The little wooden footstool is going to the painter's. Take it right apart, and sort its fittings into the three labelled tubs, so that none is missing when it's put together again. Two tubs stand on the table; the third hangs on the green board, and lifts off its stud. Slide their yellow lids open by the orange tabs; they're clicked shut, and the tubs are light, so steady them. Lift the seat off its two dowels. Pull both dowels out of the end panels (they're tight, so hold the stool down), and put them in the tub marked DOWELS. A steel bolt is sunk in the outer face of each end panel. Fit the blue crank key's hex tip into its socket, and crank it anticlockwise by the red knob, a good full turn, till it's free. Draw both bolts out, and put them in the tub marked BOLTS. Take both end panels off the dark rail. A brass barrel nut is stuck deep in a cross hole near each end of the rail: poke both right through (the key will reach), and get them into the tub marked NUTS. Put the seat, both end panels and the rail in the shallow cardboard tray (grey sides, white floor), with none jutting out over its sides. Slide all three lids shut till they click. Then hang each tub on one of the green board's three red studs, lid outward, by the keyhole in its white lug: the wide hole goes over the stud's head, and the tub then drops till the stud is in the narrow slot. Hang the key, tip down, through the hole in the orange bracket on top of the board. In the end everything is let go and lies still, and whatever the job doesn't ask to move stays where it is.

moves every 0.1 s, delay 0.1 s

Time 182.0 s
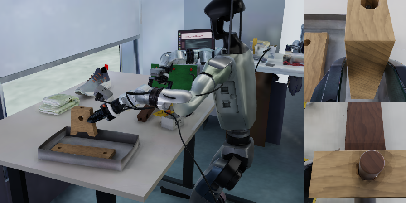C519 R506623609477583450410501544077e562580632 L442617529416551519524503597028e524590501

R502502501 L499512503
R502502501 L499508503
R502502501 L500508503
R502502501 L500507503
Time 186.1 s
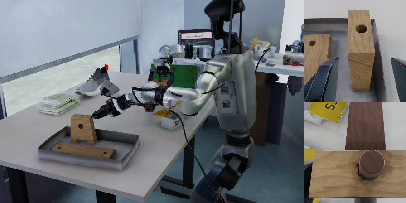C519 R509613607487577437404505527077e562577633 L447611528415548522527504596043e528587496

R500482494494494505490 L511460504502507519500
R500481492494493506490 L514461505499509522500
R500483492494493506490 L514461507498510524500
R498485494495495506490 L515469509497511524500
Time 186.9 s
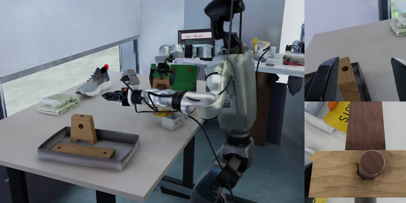C519 R511609604492571430401504516077e562575633 L459593533409508542542523588043e542588489

R496489499498500504490 L520503515490512519500
R495489500499500504490 L520508515490512518500
R497491500 L521511516490512517500
R498495500 L522514517489512517500
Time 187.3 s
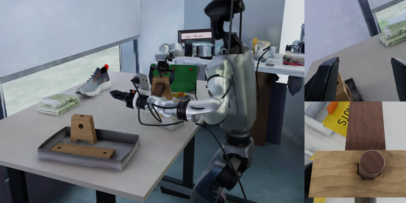C519 R510607604490570429401501515077e562573633 L466593538416493554547541578043e545593490

L522515518489512517500
L522516518489512517505
Re500493501 L523517518489512516505
Re500492501 L523518518489513516500
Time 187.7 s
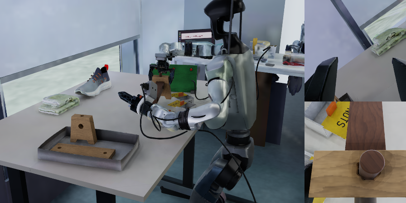C519 R510606604489570429401500515077e561573633 L472596544425484565546557568045e546597492

L523517517489512516500
R501502500 L523517517489512515500
L524517517490512515500
L523515517491513515500
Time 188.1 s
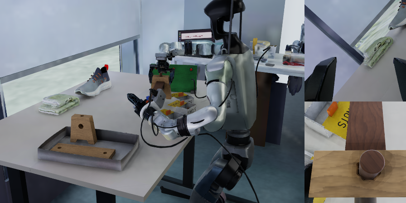C519 R510606604490570429401500514077e561571633 L481601551441480578540576550047e545602496

L524515517491513515500
L524513516491513515500
L523511515491512516500
L522510515491512516500
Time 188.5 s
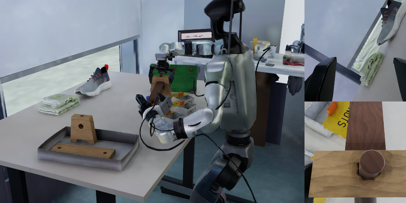C519 R510607604490570429401501515077e561571633 L489605558458478588530588536047e543604499

L522509514492512515500
L515507509495508509500
Re500493500 L514505508496508508500e499505506
Re500493500 L514504508496507509500
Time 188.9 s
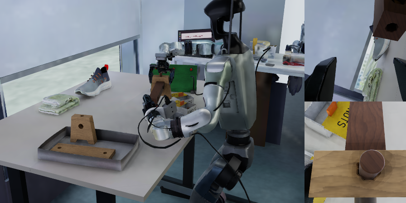C519 R510606604490570429401500515077e561571633 L495607562474480594518595525047e541605501

L514503509496508509500
R501503500 L510502506497505506500
L509501505498505505500
L509501505499505505500
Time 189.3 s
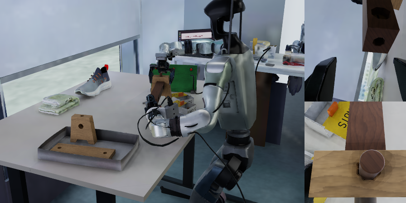C519 R510606604490570429401500514077e561569633 L499608564482483597510598519047e540606502

L510502506498506505500
L509501506498505505500
L510501506498505505500
L508500505499504504500
